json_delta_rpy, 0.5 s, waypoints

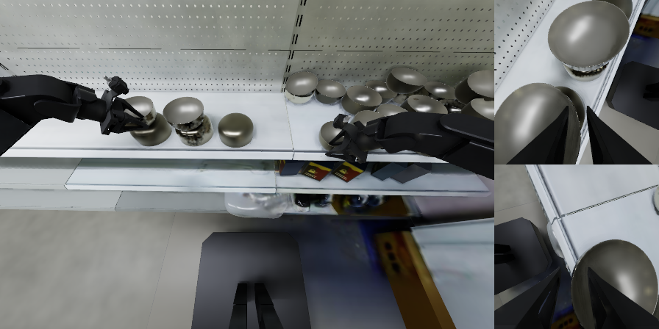R 493 -251 41, 33 40 -86, 89 -43 15, 40. L 551 340 99, 36 -51 -78, -90 -42 -14, 27. Base. Camera 217 24 428, 49 0 -87, 0 -100 0

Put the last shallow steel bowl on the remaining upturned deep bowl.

{"right": {"position": {"x": 0.7, "y": -0.1, "z": 0.3}, "rotation": {"roll": 0.1, "pitch": -0.1, "yaw": -0.1}, "grip": 0.00}, "left": {"position": {"x": -7.6, "y": -2.6, "z": 45.8}, "rotation": {"roll": -0.9, "pitch": 0.8, "yaw": 0.2}, "grip": 0.28}}
